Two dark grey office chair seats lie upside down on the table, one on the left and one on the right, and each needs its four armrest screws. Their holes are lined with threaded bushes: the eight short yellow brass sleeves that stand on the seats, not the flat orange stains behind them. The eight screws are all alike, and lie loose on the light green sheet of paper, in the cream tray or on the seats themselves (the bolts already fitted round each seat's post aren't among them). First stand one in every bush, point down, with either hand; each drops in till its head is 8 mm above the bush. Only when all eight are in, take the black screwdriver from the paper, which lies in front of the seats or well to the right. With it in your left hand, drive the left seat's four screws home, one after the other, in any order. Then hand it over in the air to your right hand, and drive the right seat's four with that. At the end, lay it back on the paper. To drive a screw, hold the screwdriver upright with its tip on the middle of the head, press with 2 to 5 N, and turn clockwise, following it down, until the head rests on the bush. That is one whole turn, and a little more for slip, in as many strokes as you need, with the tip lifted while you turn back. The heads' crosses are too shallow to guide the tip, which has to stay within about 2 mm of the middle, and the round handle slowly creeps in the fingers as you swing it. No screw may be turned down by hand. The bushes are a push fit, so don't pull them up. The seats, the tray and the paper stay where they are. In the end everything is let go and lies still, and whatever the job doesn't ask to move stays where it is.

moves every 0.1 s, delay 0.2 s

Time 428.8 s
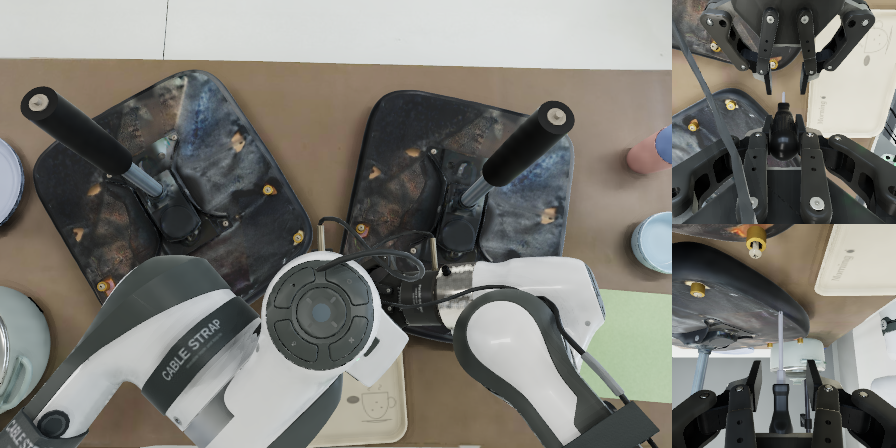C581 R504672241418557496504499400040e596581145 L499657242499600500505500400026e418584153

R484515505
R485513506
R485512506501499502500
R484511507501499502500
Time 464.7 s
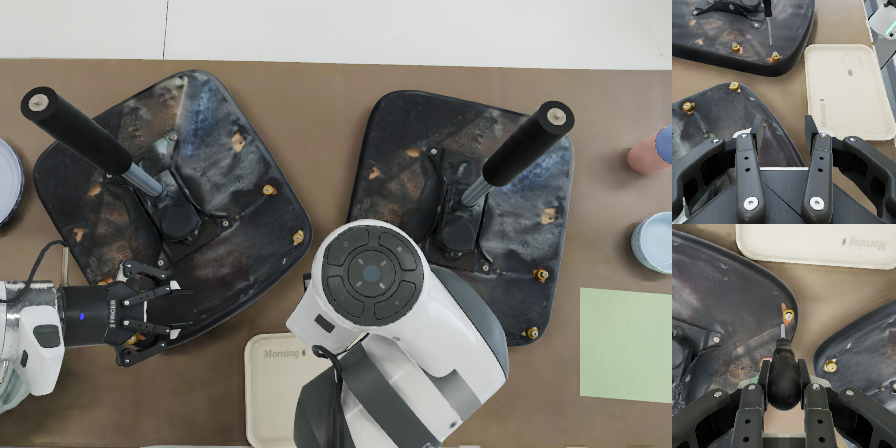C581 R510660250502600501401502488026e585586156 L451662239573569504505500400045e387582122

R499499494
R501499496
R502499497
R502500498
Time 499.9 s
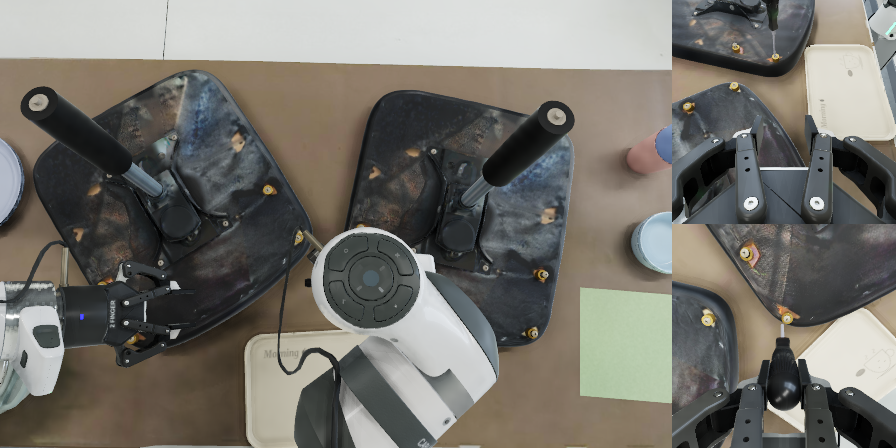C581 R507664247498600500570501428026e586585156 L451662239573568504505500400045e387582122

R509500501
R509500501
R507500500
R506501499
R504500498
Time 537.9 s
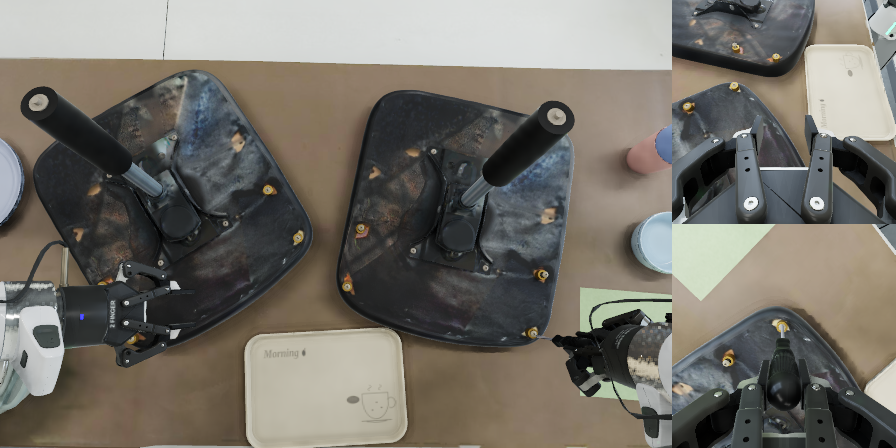C581 R594664225501600498427500432026e619584110 L451662239573568504505500400045e387582122

R498489504
R498490504501478501490e499500500
R498490504501456502490e506501501
R499490504501438502490
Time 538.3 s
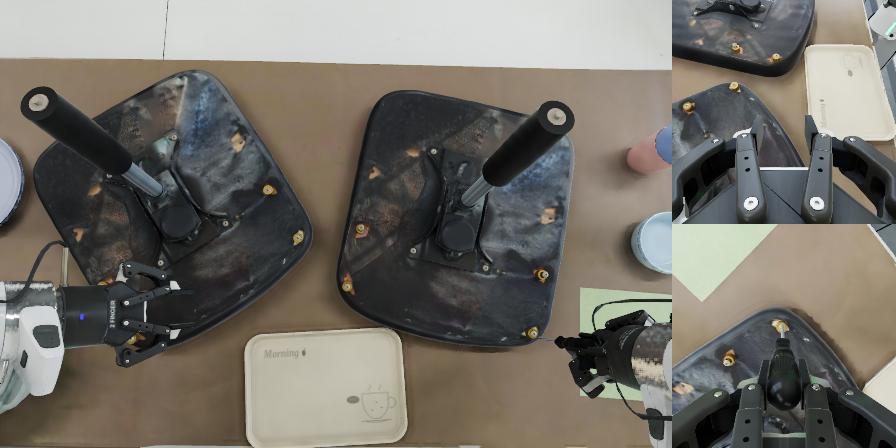C581 R594663225502600498428500430026e620584110 L451662239573568504505500400045e387582122

R500490504501431502490
R501490504501428502490
R501488504502426502490
R502486504502425502490
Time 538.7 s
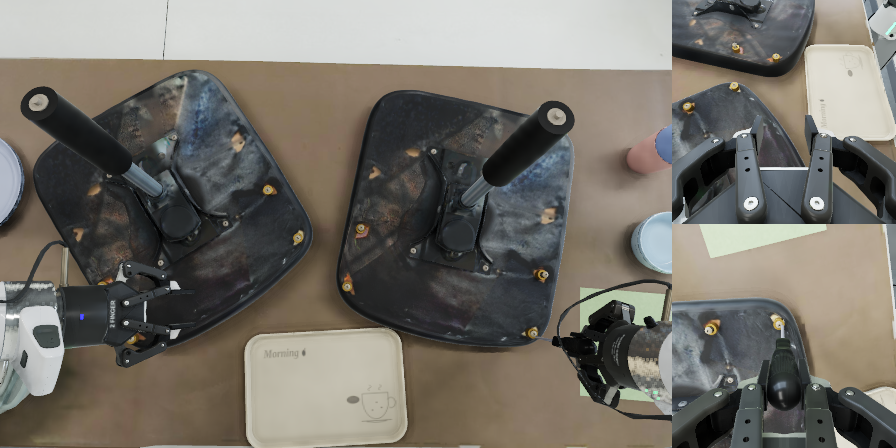C581 R593664225501600497478498402026e622584111 L451662239573568504505500400045e387582122

R502485503502425502490
R502484502502425502490
R502485502502425503490
R503486502502447503490
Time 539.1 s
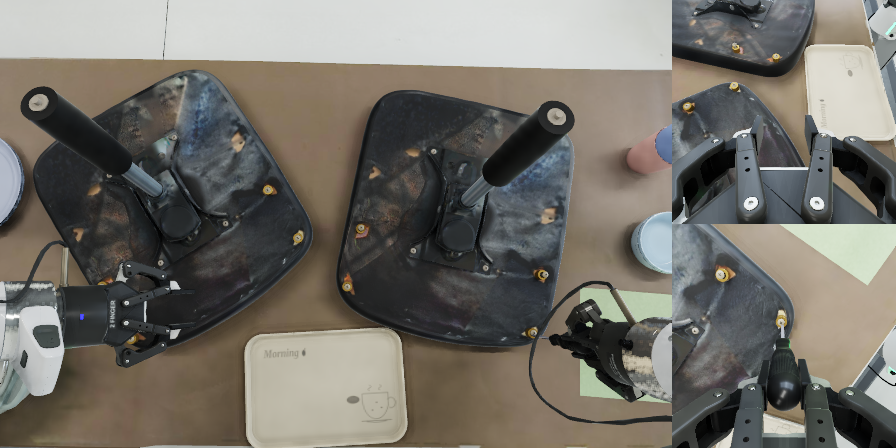C581 R593665226501600497552497415026e628585114 L451662239573568504505500400045e387582122

R504487501503470503490
R505488501503486502490
R506489501503493501490
R506491500503495501490
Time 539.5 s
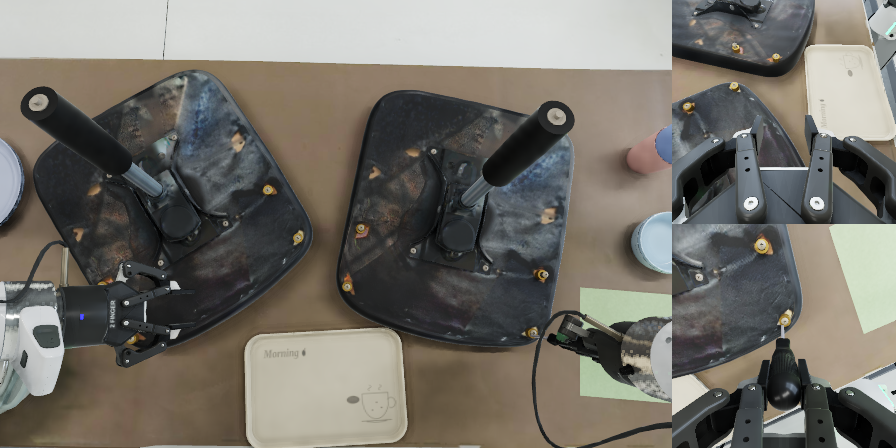C581 R593665226501600497587498450026e634586116 L451662239573568504505500400045e387582122

R506492500503496501490
R505492500503497502490
R505492500503497502490
R505491501503497502490
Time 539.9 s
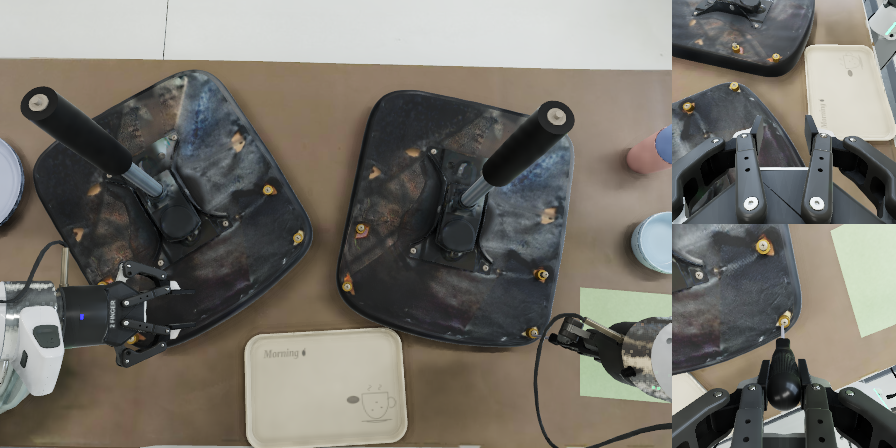C581 R593666226501600497588498452026e634586116 L451662239573568504505500400045e387582122

R504491501503497502490
R504491502503497502490
R504491502503497502490
R504492501503498502490
R503494501503499501490
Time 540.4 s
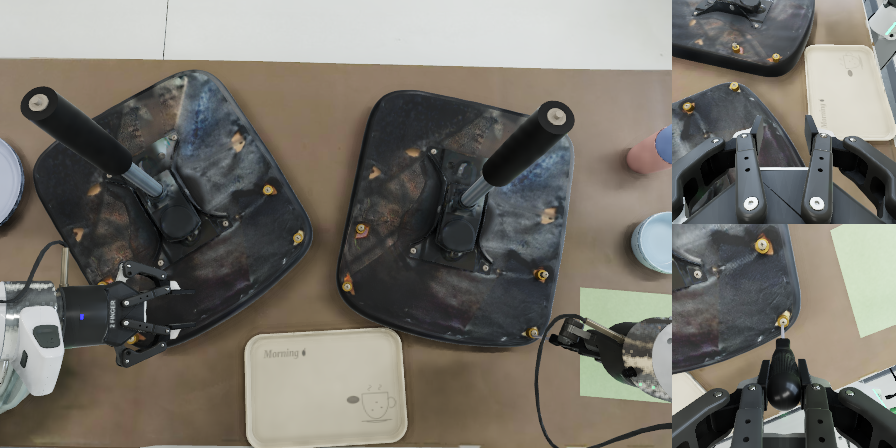C581 R594666225501600497588498453026e635587115 L451662239573568504505500400045e387582122

R501497501
hold
R498503500
R499504501
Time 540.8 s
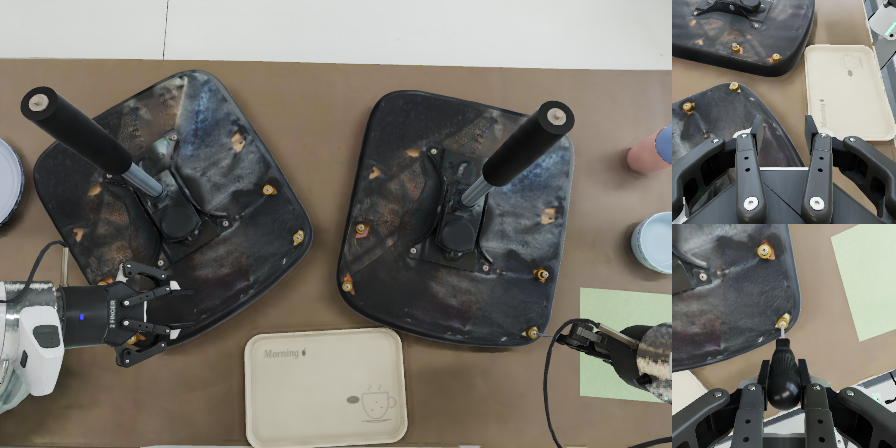C581 R595663226499600500589501454026e637588113 L451662239573568504505500400045e387582122

R499503502
R499502503
R499501503
R499501503
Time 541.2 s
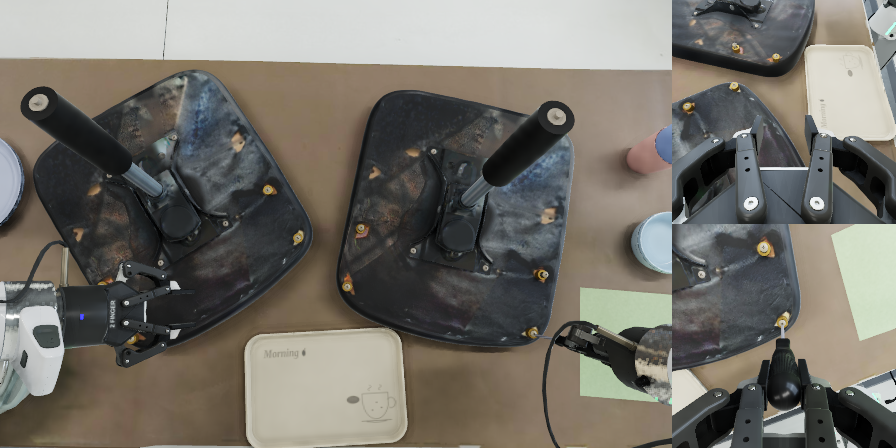C581 R595664225499600500589501455026e637588113 L451662239573568504505500400045e387582122

R499502503
R500502502
R500502502
R500502502
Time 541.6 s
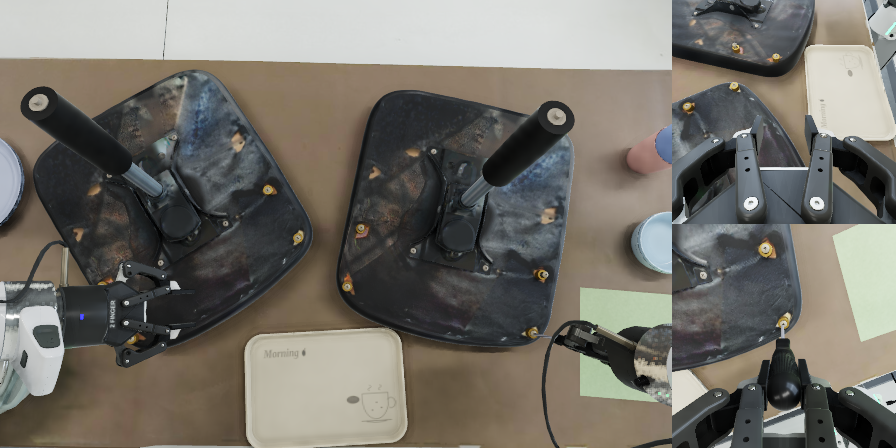C581 R595664225499600500589501455026e637588113 L451662239573568504505500400045e387582122

R500502502
R501502501
R501502501
R501502501
R501502502
R501502501
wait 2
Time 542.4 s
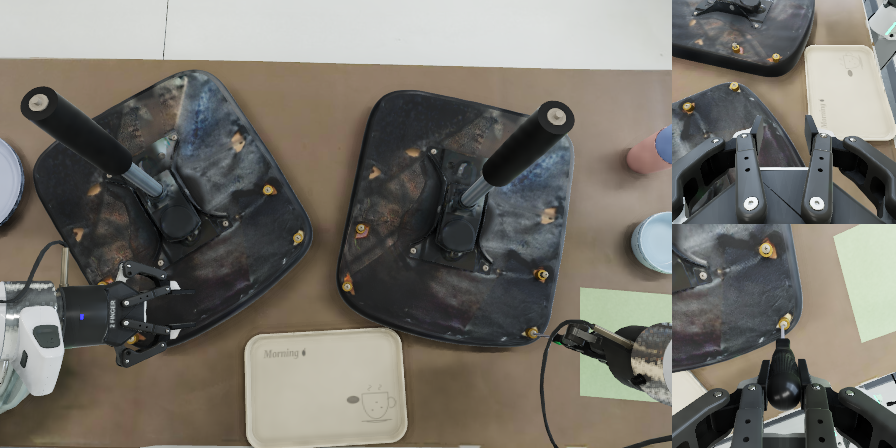C581 R594665226499600500589501455026e637588113 L451662239573568504505500400045e387582122

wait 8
R500501500499501500490e499499502
R500501500499506500490e499499501
R500501500499513500490e499499501
R500501500499520500490e500500501
R500501499499526500490e500500500
R500501499499531500490e500500500
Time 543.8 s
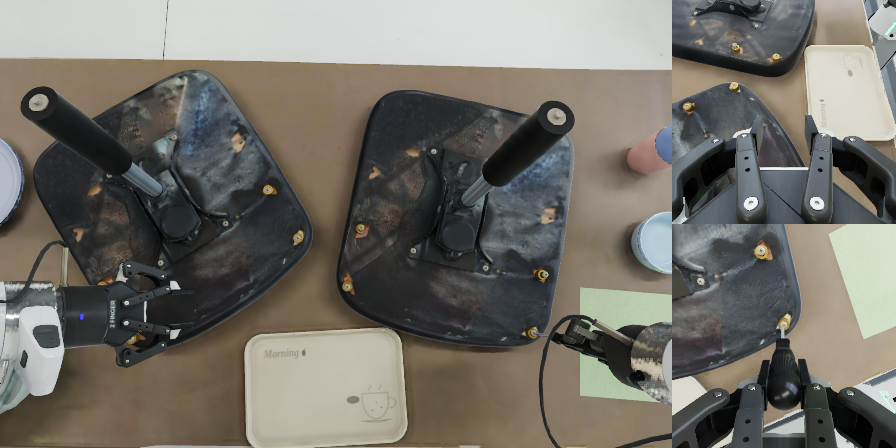C581 R595665226499600500585501447026e636588114 L451662239573568504505500400045e387582122

R500500499499535500490e501500499
R500500498499536500490e501501499
R500500498500536500490e501501499
R500500498500533500490e502501498
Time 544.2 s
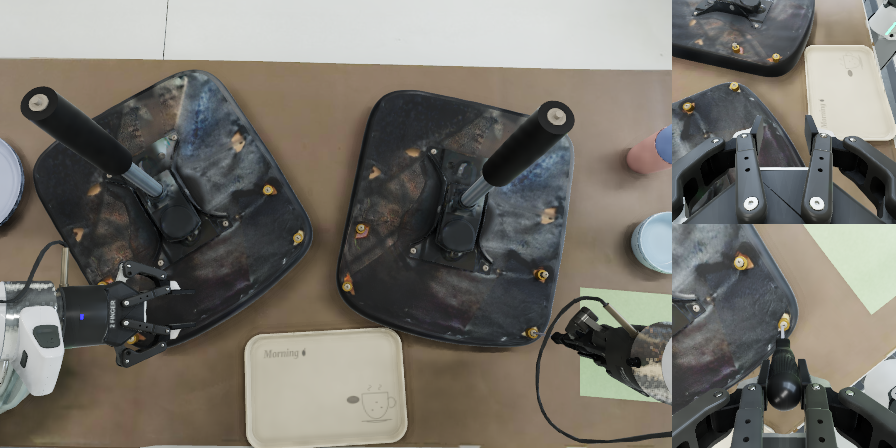C581 R595665226500600500564501423026e636588114 L451662239573568504505500400045e387582122

R500500497500529500490e502501498
R500500497500524500490e502501498
R500500497500517501490e502501498
R500500497500509501490e502502498
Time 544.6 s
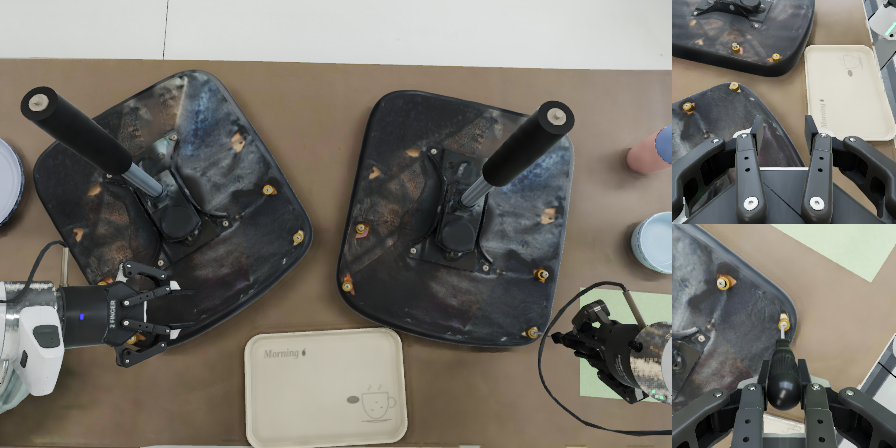C581 R594665226500600500534500406026e636588114 L451662239573568504505500400045e387582122

R500500497500504501490
R500500497
R499500497
R499500497
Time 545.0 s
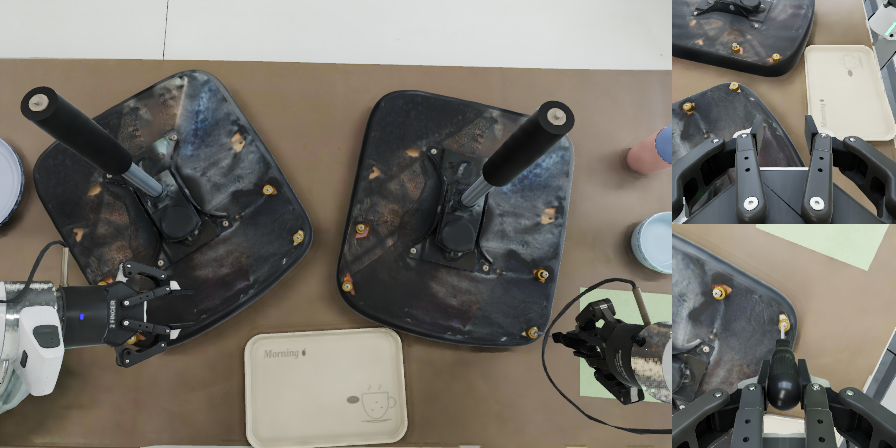C581 R595665226500600500524500403026e636588114 L451662239573568504505500400045e387582122

R499500497
R499500497
R498500497
R498500497
R498500497
R498500497
R498500497
R498500497
R498500497
R498499497
R499499497
R499500498
hold
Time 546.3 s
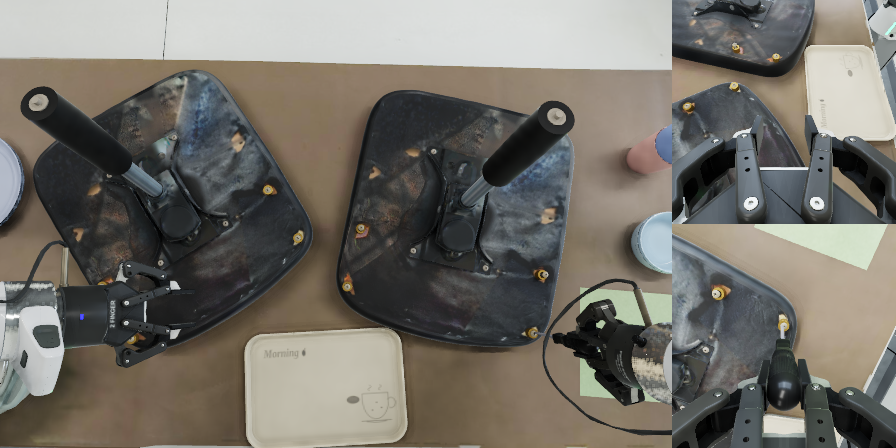C581 R595665226500600500523501403026e637588113 L451662239573568504505500400045e387582122

hold
hold
hold
R499500500500502500490e499499501
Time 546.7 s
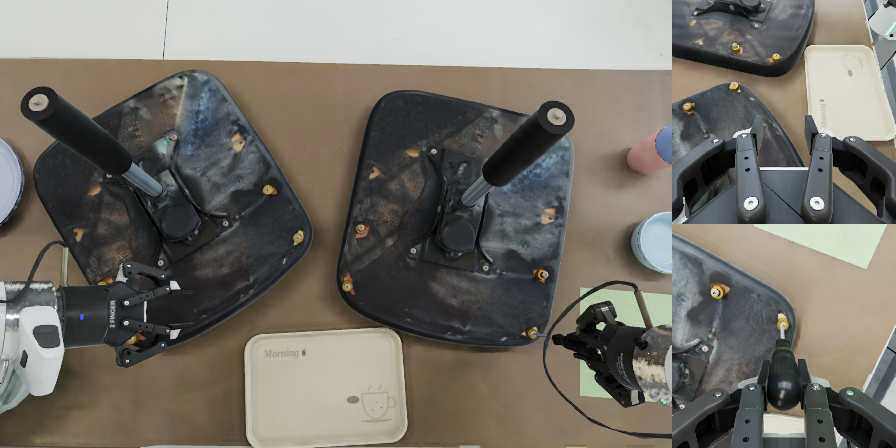C581 R595665225499600501523501403026e637588113 L451662239573568504505500400045e387582122

R499500500499506500490e499499502
R499500500499513500490e499499502
R499500501499520500490e498499502
R498500501499527500490e498499502
R498500501499531500490e498499503
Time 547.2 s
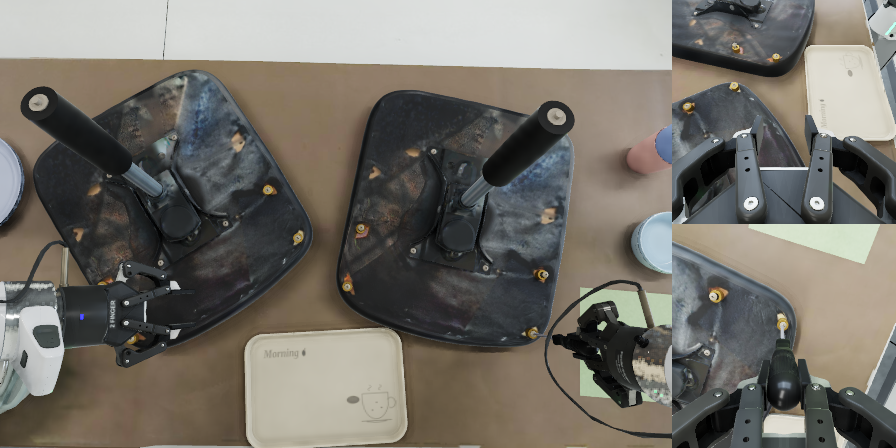C581 R595665225499600501515501401026e637588113 L451662239573568504505500400045e387582122

R498500501499534499490e498498503
R497500501499536499490e498498503
R497500502499535499490e497498503
R497500502499533499490e497498504
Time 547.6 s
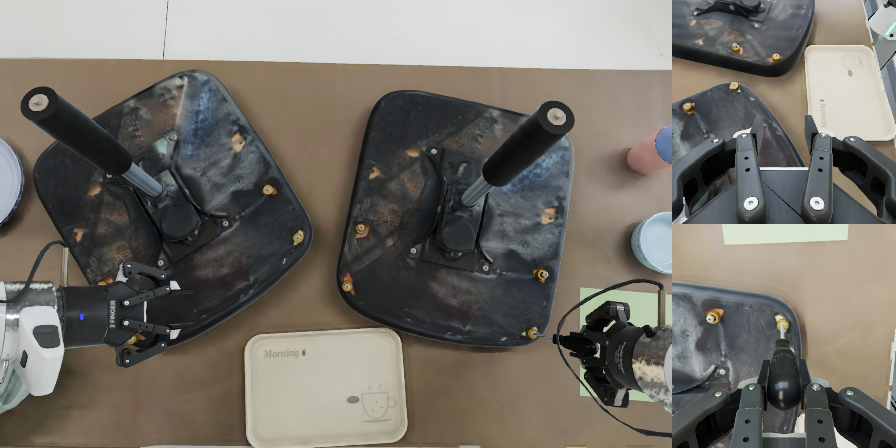C581 R595665225500600501483500402026e637588113 L451662239573568504505500400045e387582122

R497500502499529499490e497498504
R498501502499524499490e497498504
R498501502499517500490e497498504
R498501502499509500490e497498504
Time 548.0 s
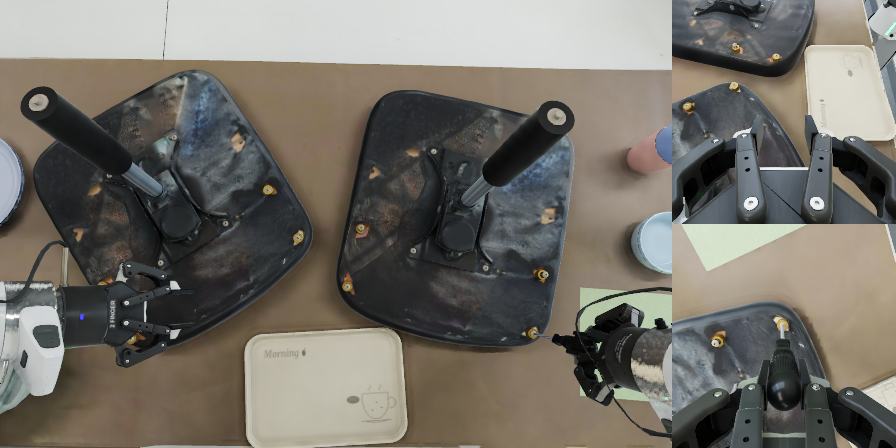C581 R594665225500600501451500413026e637588113 L451662239573568504505500400045e387582122

R498501502499504500490
R498501502
R498501502
R498501502
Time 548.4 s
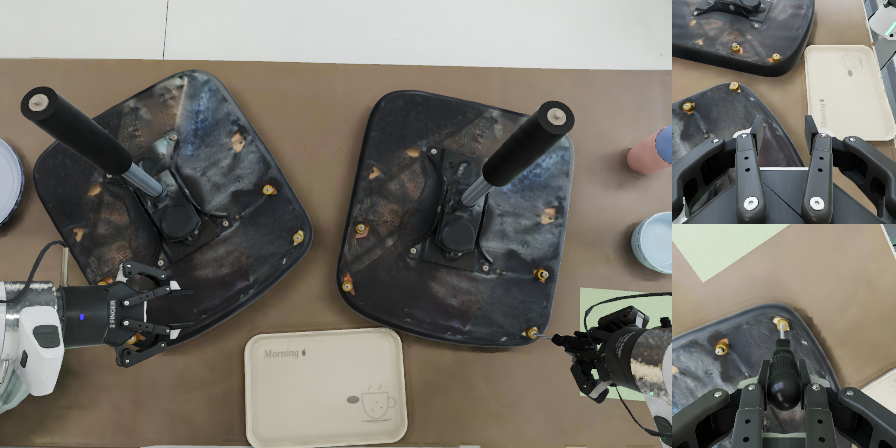C581 R594665225500600500442500419026e637588113 L451662239573568504505500400045e387582122

R498500502
R498500502
R498500502
R498500502
R499500502
R499491502
R499482503
R499482503
R501482503e489495500
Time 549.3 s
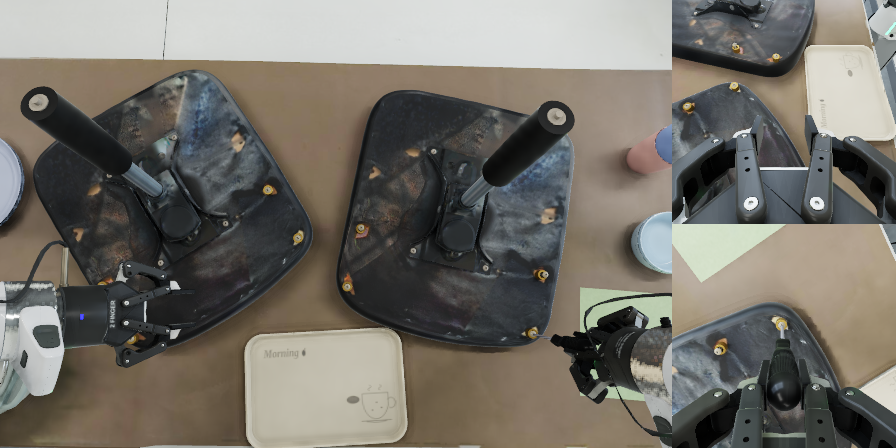C581 R594665225499600500441499419026e637588113 L451662239573568504505500400045e387582122

R502483504e487495499
R504485504
R507486505501476497490
R508487505501452497490
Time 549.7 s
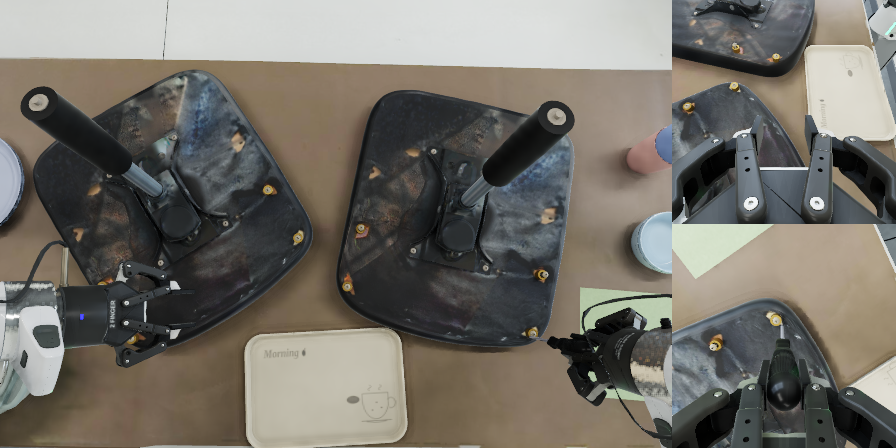C581 R592664224498600499441498420026e636588113 L451662239573568504505500400045e387582122

R508488505502434498490
R507491505502426498490
R506492504502423499490
R505491502502421500490
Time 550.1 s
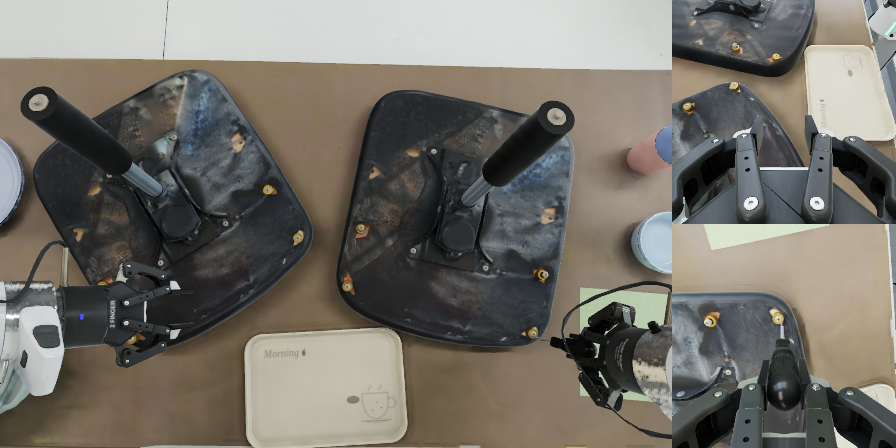C581 R592663225499600499482498402026e637588114 L451662239573568504505500400045e387582122

R505490501503421501490
R506489500503420502490
R506489499503420502490
R505490498503420503490
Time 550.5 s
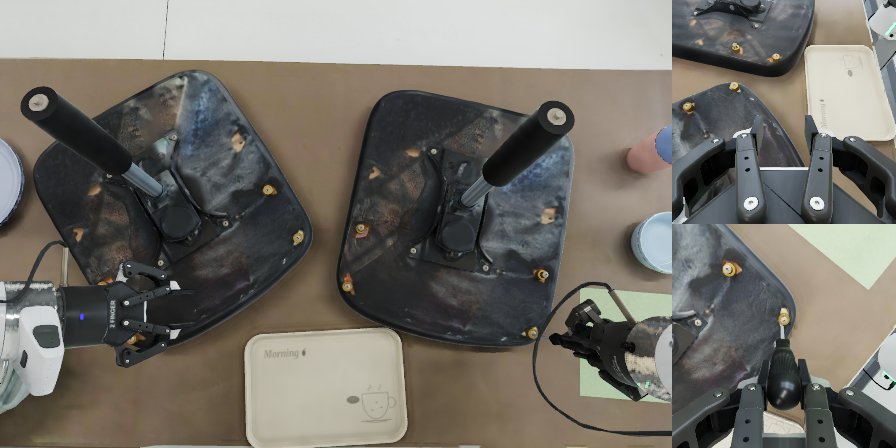C581 R593663226501600497558497419026e644590120 L451662239573568504505500400045e387582122

R504491499502420503490
R504492500502420504490
R503492501502420504490
R503493501502420504490
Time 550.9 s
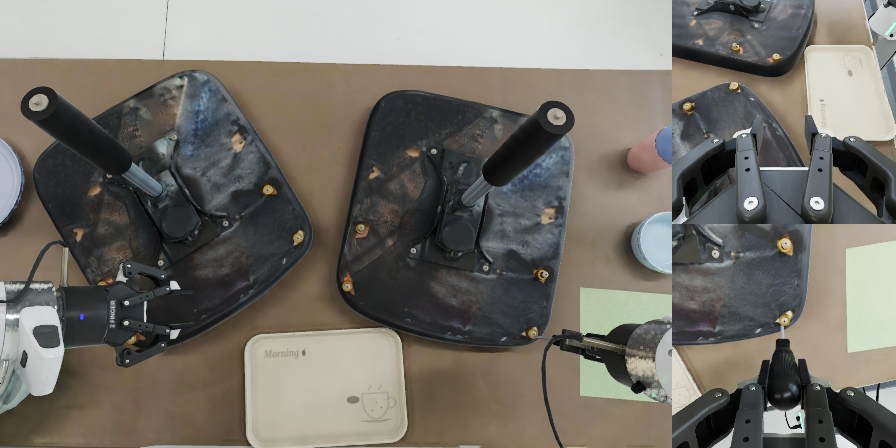C581 R593662226502600498599497487026e654596125 L451662239573568504505500400045e387582122

R503493502502420504490
R502494502501421505490
R502495503501444505490
R502496504502467505490
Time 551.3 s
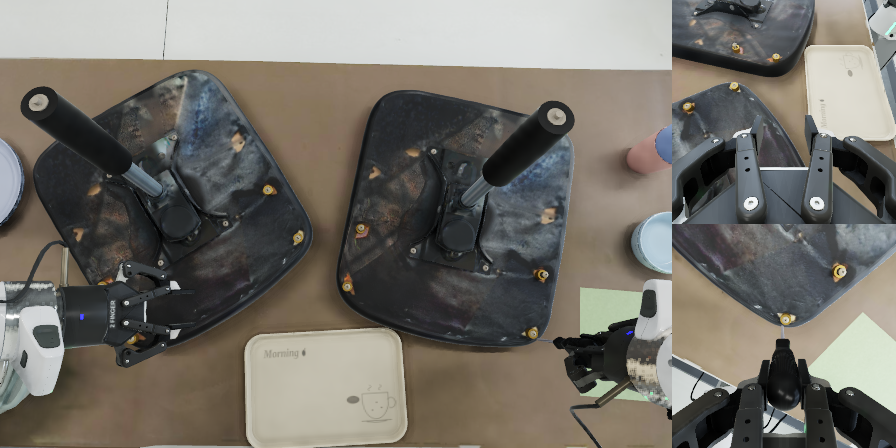C581 R593662225503600498577499564026e663604132 L451662239573568504505500400045e387582122

R503497505502485504490
R504497505503493503490
R505497505503496502490
R505497505503496501490
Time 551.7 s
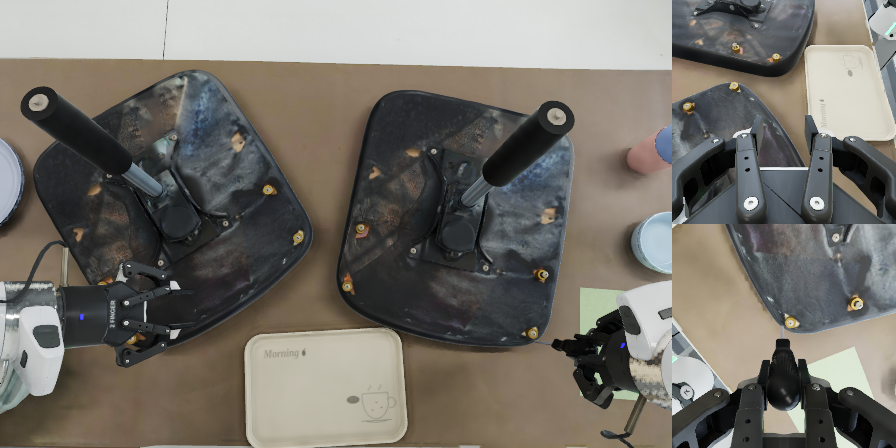C581 R593661225501600497551502586026e669610137 L451662239573568504505500400045e387582122

R503497503502497502490
R501497502501498503490
R500498501501499503490
hold
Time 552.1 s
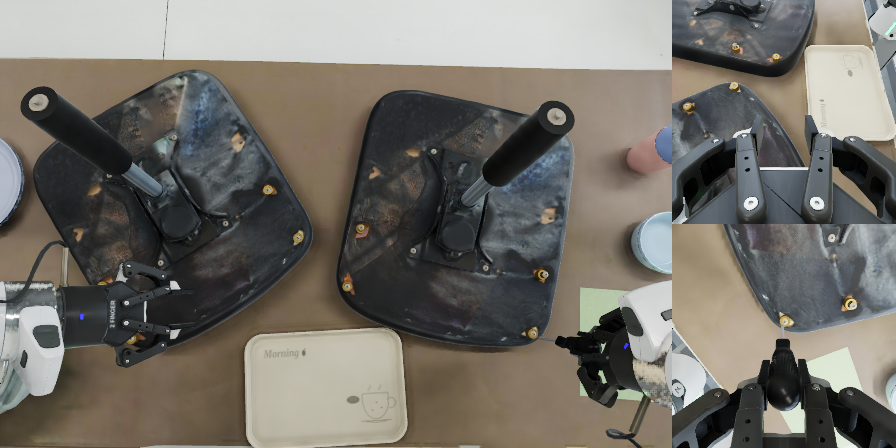C581 R594661226501600499548500588026e670612137 L451662239573568504505500400045e387582122

hold
hold
hold
hold
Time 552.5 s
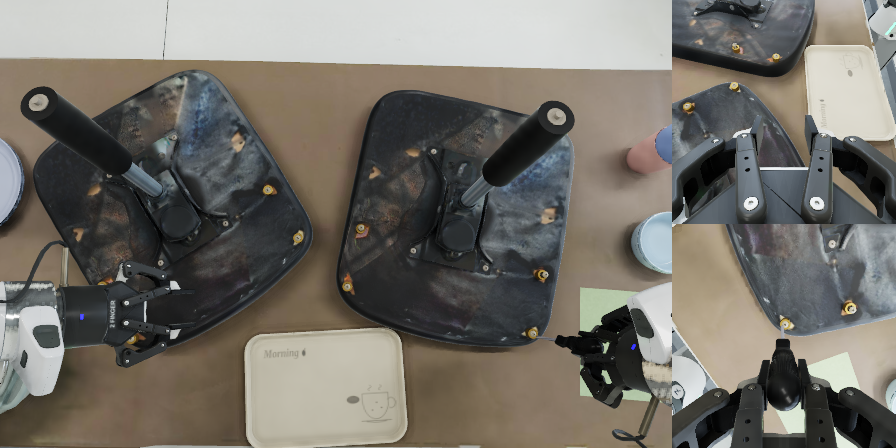C581 R594660226498600500547501588026e673616138 L451662239573568504505500400045e387582122

R500500500e496494499
R501497500e495492496
R504494501501498498490e493489491
R506490501502496498490e490485486
R509484501502494498490e487480479
R512480501503492498490e483474472
R514476501503490497490e477469465
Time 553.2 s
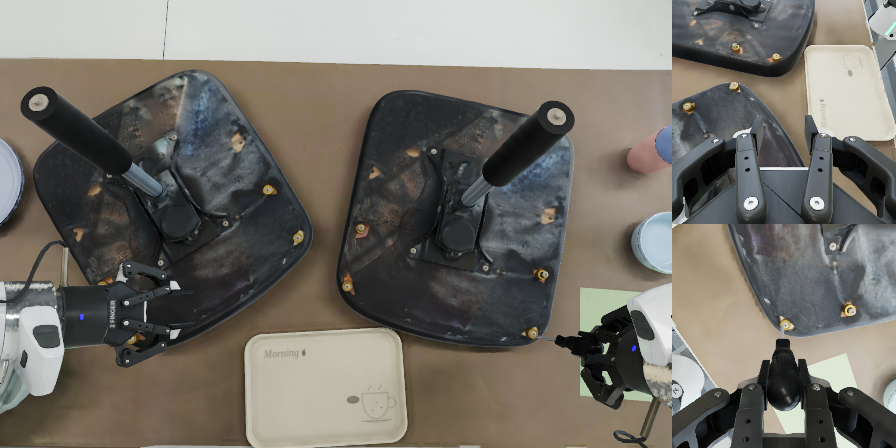C581 R594660226498600501544500590026e672615138 L451662239573568504505500400045e387582122

R513474500503489497490e471463461
R511474501503488496490e464458459
R509474503503486495490e458454459
R507476505502484494490e452453461
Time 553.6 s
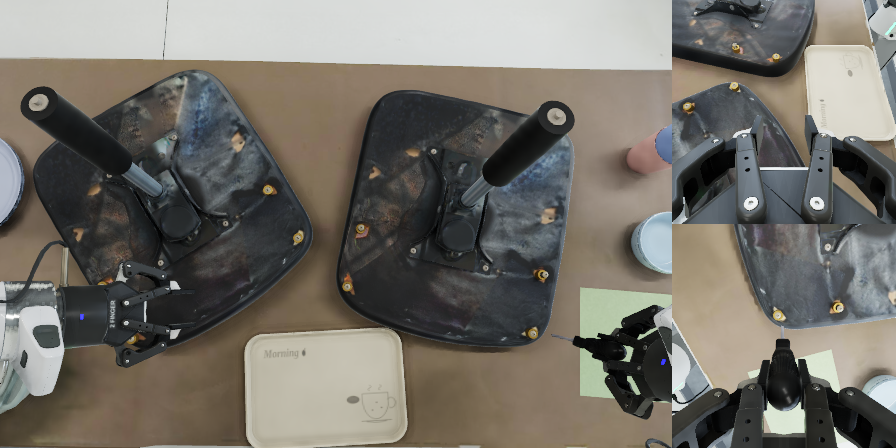C581 R598653226498600505534495594026e671613131 L451662239573568504505500400045e387582122

R504477506501483494490e447452463
R502479508501482493490e442453467
R500482510500481493490e438454470
R498486512500480492490e435456475
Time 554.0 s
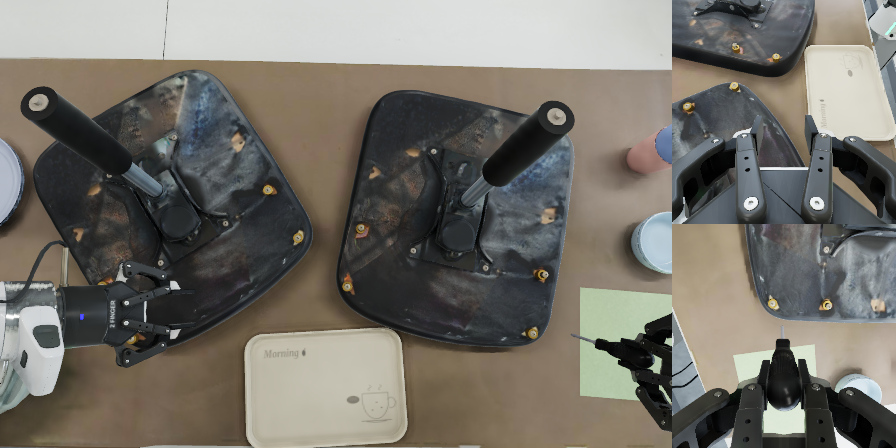C581 R601645225500600510517490598026e663605121 L451662239573568504505500400045e387582122

R497490515499479492490e432458480
R495494518498478492490e430460486
R494499521496477493490e429462493
R494504524495477493490e429465501
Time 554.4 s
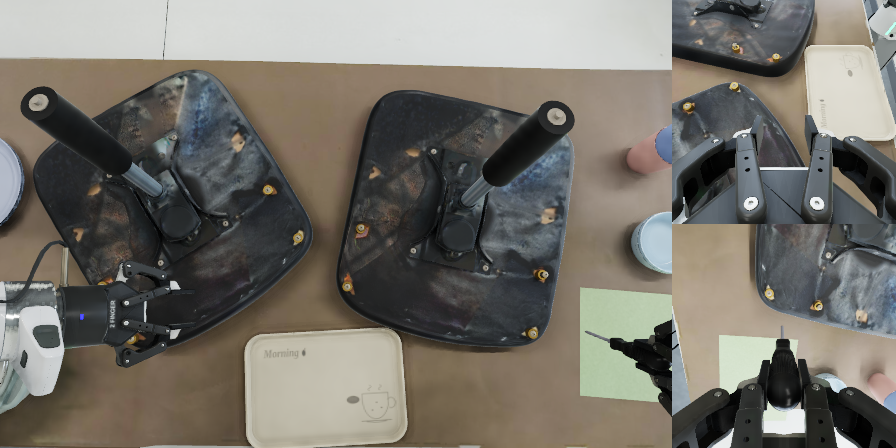C581 R601639226505599513494487599026e650596112 L451662239573568504505500400045e387582122

R494510528494476494490e430468508
R494515530493476495490e432471515
R495519533492476496490e435474521
R496523535492477497490e439477526
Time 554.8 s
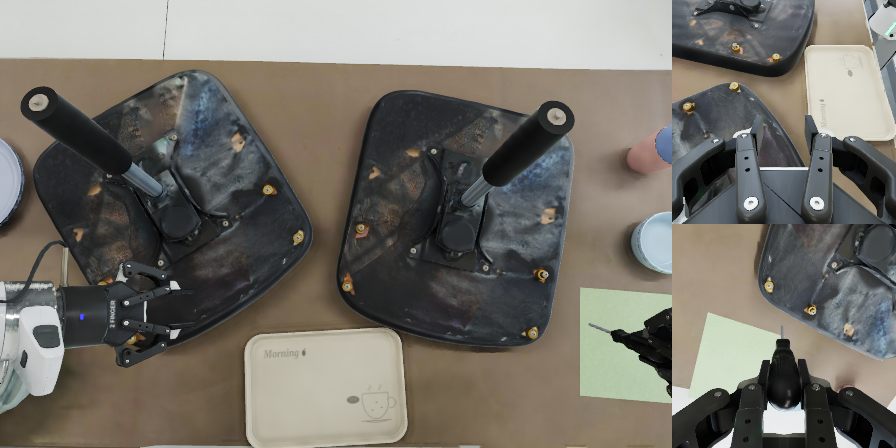C581 R600637229508599513468490594026e635589109 L451662239573568504505500400045e387582122

R497527536492477499490e444480531
R498530537492478500490e449483535
R500533537492479501490e455486538
R502534536492480502490e460488540
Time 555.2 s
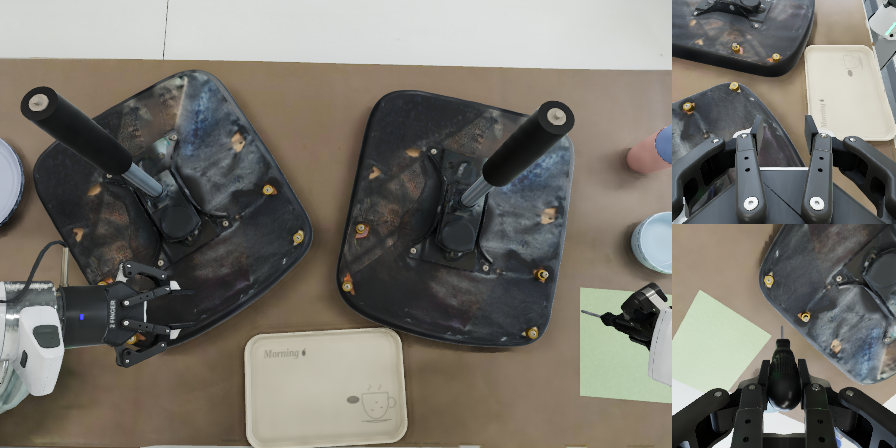C581 R598640235510599510444497583026e621583112 L451662239573568504505500400045e387582122

R503535536492481503490e465491541
R504535535493482505490e470493542
R505535534493484506490e475494541
R506535532494486506490e480496540
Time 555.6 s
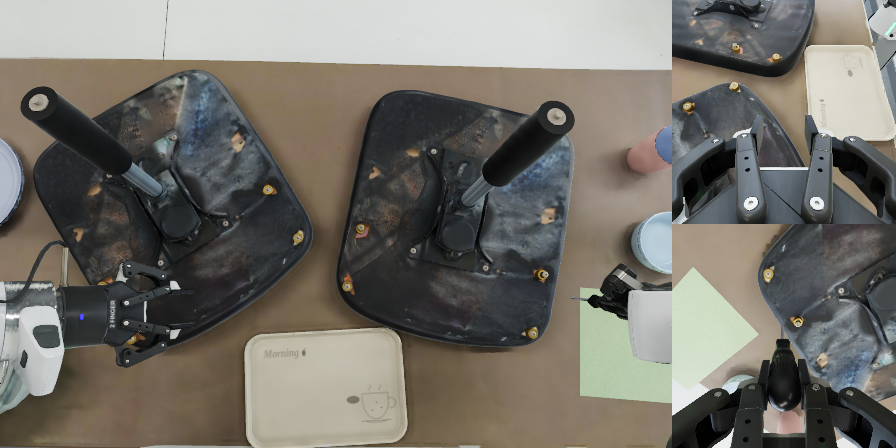C581 R598647242509599505427503569026e612581119 L451662239573568504505500400045e387582122

R507533529495488506490e484497538
R506531527496490506490e487498535
R506528524496492506490e490499531
R505525521497494506490e492499528
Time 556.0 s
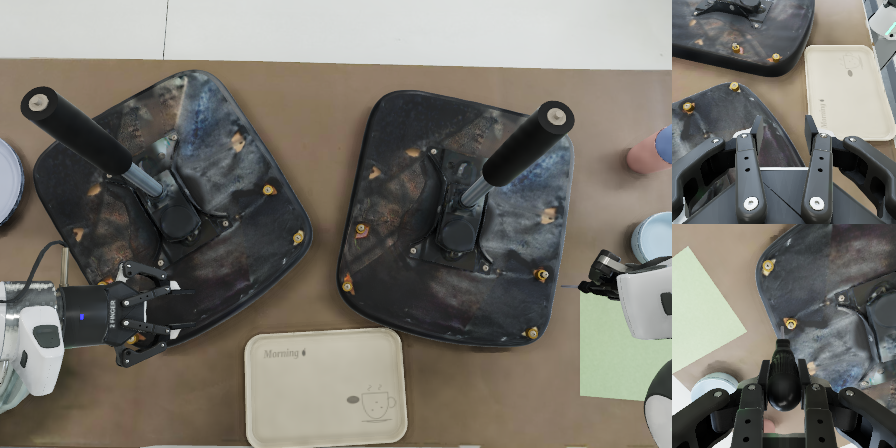C581 R599653247506600502417504556026e607580125 L451662239573568504505500400045e387582122

R505522519498496505490e494500524
R505519516498498505490e496500521
R504517514498500505490
R504516513498501505490
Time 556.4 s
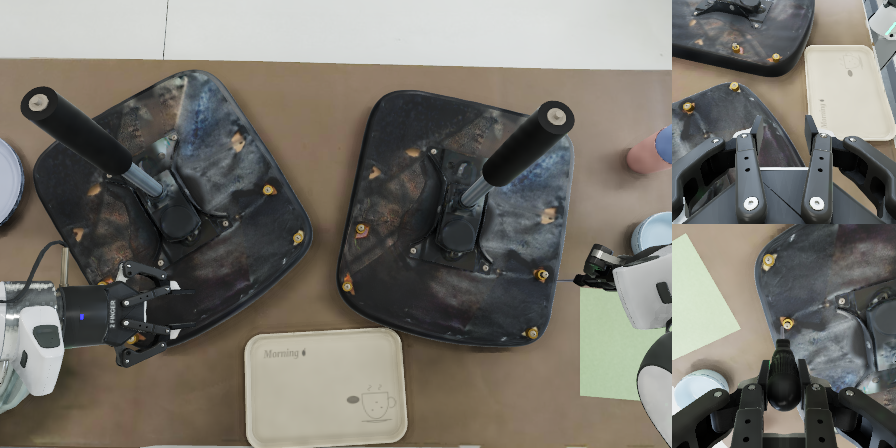C581 R599656250504600501413503550026e605579129 L451662239573568504505500400045e387582122

R504515513498501505490
R504516513498501504490
R505515512499501503490
R503511510
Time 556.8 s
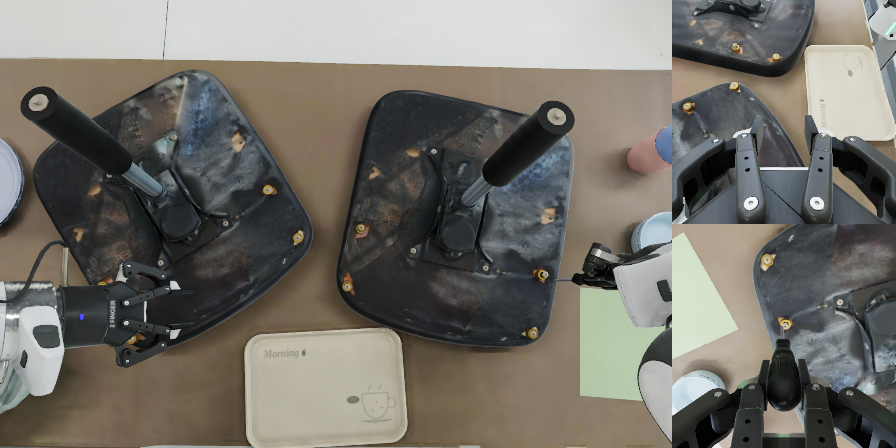C581 R599656250502600500413502549026e605579130 L451662239573568504505500400045e387582122

R501506505
hold
R498497498
R499496497
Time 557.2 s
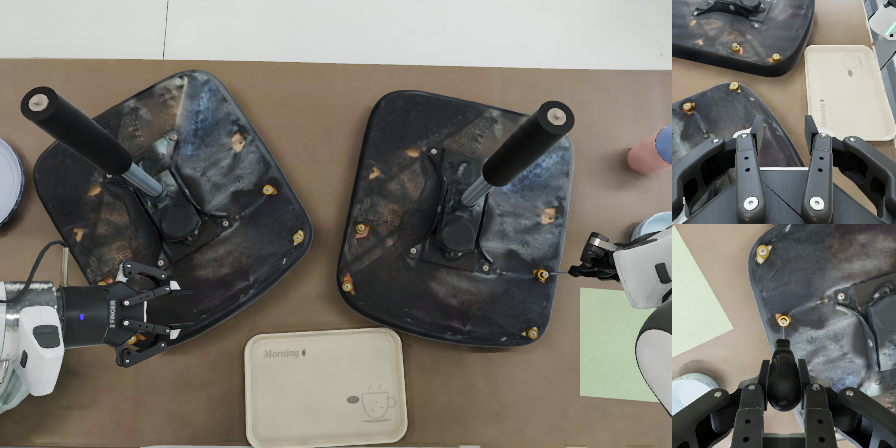C581 R601661254500600499413501550026e604579134 L451662239573568504505500400045e387582122

R499497496
R500498496
R500498495
R500498495
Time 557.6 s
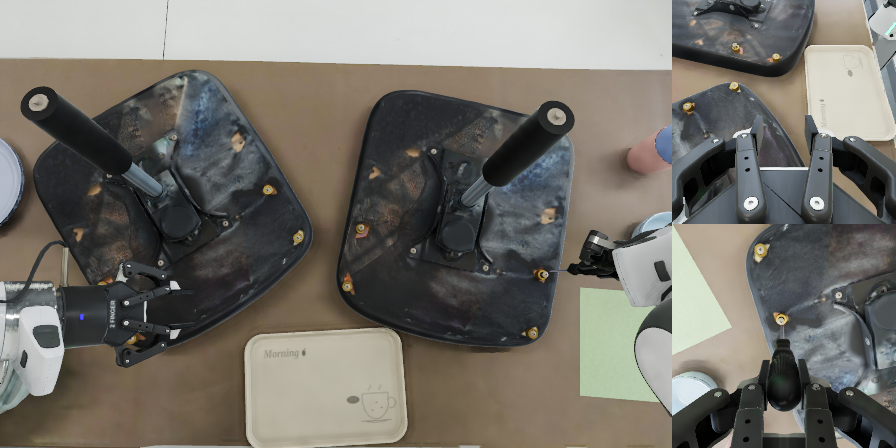C581 R600660254500600499413501550026e604579135 L451662239573568504505500400045e387582122

R500499495
R500500495
R500501495
R500502496
R500502496
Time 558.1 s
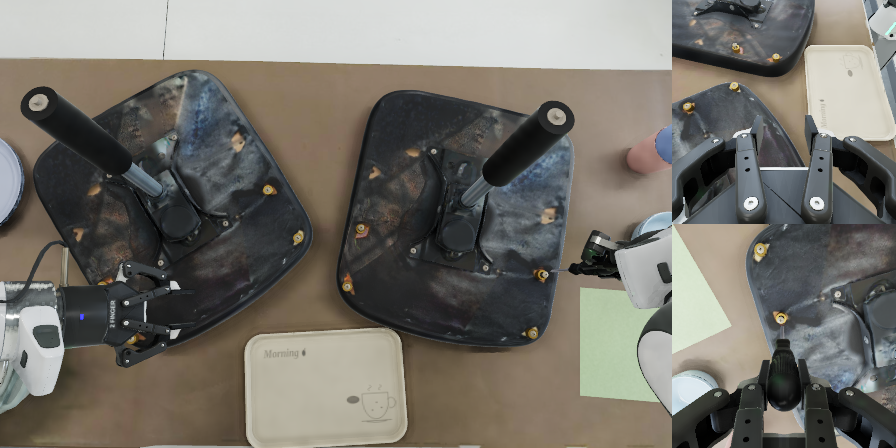C581 R600659254500600500413500550026e604579134 L451662239573568504505500400045e387582122

R500502497
hold
hold
hold
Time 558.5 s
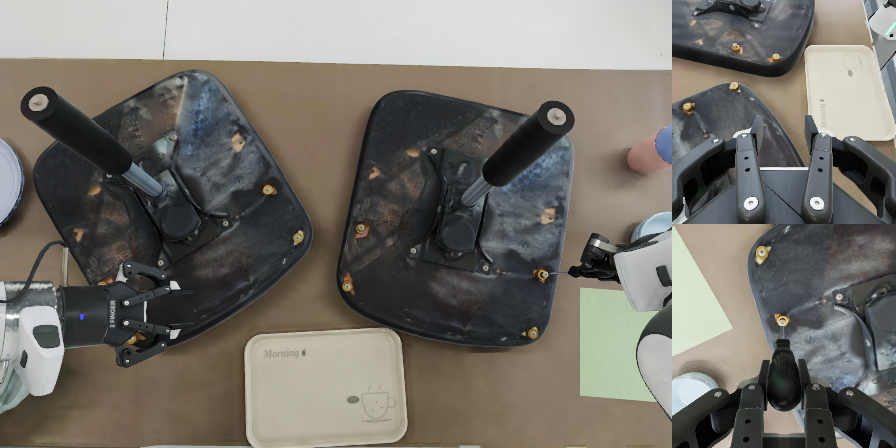C581 R600660253500600499413500550026e604579133 L451662239573568504505500400045e387582122

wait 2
R501501501
hold
R501503501
R501505501
R501506501
R501506502
R501506503
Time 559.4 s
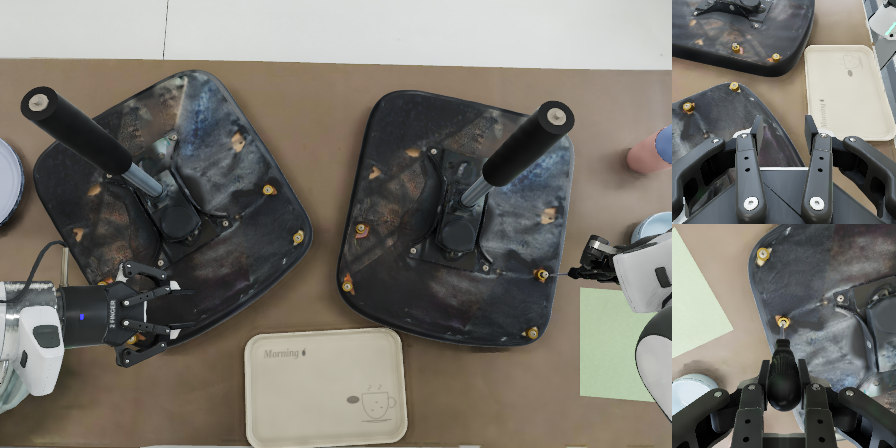C581 R600660252500600499413501550026e604579133 L451662239573568504505500400045e387582122

R501505504
R501504504
R501504505
R501503505
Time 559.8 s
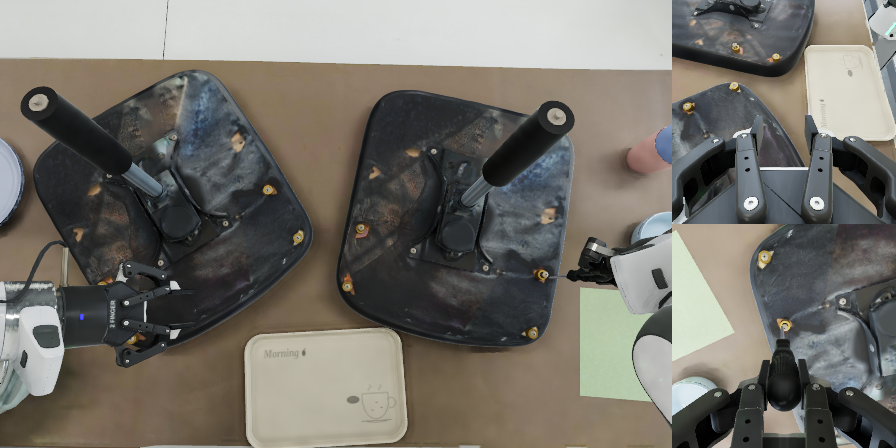C581 R600662252500600498413501550026e604579133 L451662239573568504505500400045e387582122

R501503506
R501503506
R501503505
R501503503
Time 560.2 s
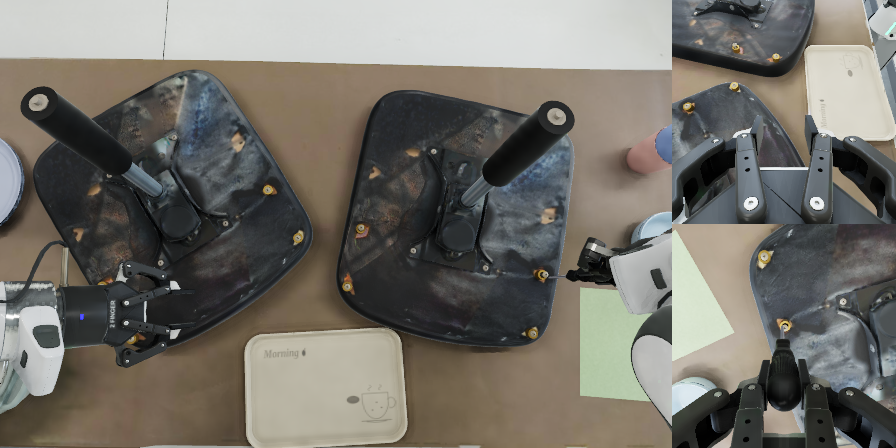C581 R600662252500600498413501550026e604579133 L451662239573568504505500400045e387582122

R500502502
R500502502
R500502502
R500502501
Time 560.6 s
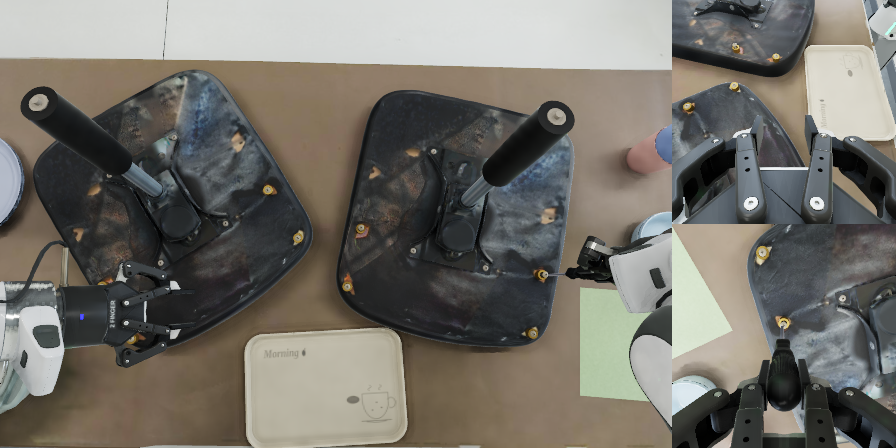C581 R600663253500600500413500550026e605579133 L451662239573568504505500400045e387582122

R500502501
R500502501
R500502501
R500502501e505500503
R500502501e506500503
R501502502
R502502502
R503502502
